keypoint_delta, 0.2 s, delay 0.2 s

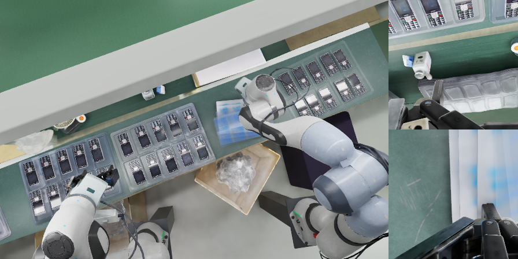R 263 1231 289, 0 100 0, 7 0 -100, 0. L -324 879 -23, -9 88 47, -98 0 -17, 88. Camera 1272, 0 99 13, 100 0 0

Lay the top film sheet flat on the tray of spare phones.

R494478497496501534504500466 L500500500
